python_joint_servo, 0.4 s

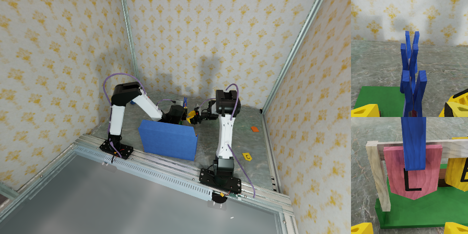R joints 14 126 70 0 -71 -54, 379 -47 62, -7 96 -26, 100 6 -2, 49. L joints -58 110 50 42 -64 -20, 336 3 155, 99 6 -13, 7 -99 7, 44. Camera -395 -209 710, 73 25 -64, 32 -95 0
right.servo_j([0.236, 2.203, 1.214, 0.002, -1.248, -0.945])
right.gripper.move(0.049)
left.servo_j([-1.010, 1.915, 0.881, 0.732, -1.113, -0.344])
left.gripper.move(0.044)

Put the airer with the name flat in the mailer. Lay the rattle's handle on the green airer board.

right.servo_j([0.225, 2.166, 1.236, -0.035, -1.287, -0.958])
right.gripper.move(0.048)
left.servo_j([-1.010, 1.877, 0.881, 0.711, -1.120, -0.363])
